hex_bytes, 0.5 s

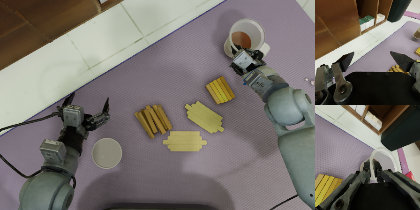R 264 731 254, -21 63 75, 56 -55 62, 9. L -196 649 76, 12 58 80, 99 0 -15, 101. Camera 879, 0 100 7, 100 0 0

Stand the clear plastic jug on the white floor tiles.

A596FB9418B7893735FFF800800800800800800000
